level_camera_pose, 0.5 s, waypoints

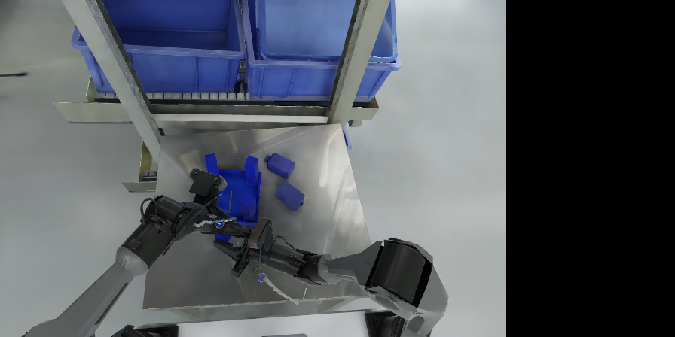R -87 759 235, -91 13 38, -41 -34 -85, 30. L -87 698 260, 28 90 32, -91 15 38, 31. Camera 849, -2 87 49, 100 2 0
R478690309409513538459466415030 L478675315528590532409515538031

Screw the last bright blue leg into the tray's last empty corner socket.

R478690309409513539459466415050 L478674315528590532409515538000
